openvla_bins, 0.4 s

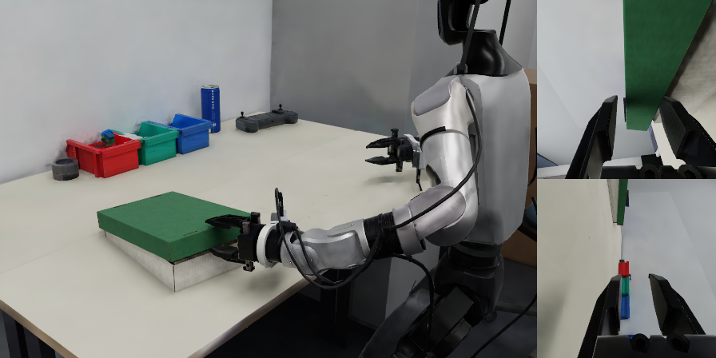R 236 -59 1288, -93 14 -33, -2 -94 -34, 28. L -88 90 891, -87 -7 49, 7 96 27, 41. Camera 478, 0 -94 -35

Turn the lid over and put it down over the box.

128 128 128 128 128 128 93 138 132 117 128 128 128 124
